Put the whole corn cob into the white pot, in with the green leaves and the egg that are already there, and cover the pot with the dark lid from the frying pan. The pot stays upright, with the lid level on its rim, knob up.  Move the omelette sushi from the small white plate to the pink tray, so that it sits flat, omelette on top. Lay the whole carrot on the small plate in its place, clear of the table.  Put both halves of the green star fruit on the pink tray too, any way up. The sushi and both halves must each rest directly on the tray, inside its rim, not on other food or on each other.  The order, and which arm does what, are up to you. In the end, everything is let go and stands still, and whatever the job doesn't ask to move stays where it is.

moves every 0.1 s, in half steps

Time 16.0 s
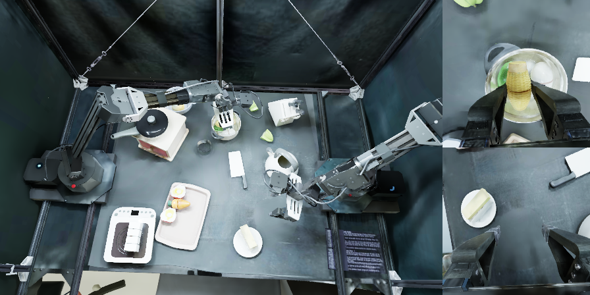C566 R551739308446584498525518595062 L515750392520598505524500403032

R474496455503516497500 L502502499
R459492428508532492500 L502500499500500500514
R452490418513548486500 L500500500500500500509
R453488421512560484500 L499500498500500500505
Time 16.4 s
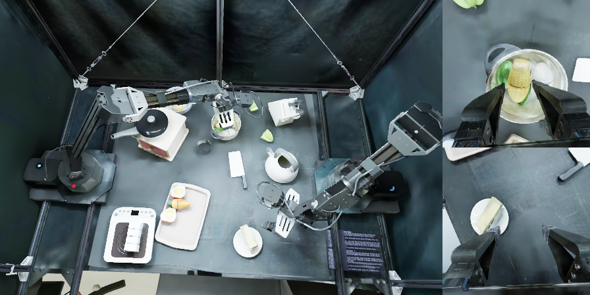C566 R545738296453587514548512587062 L516750392521598505524500403042

R457488429512566482500
R460490432507570480500 L498474499
R459488430505570480500 L495448497
R463500431502556483500 L497422495
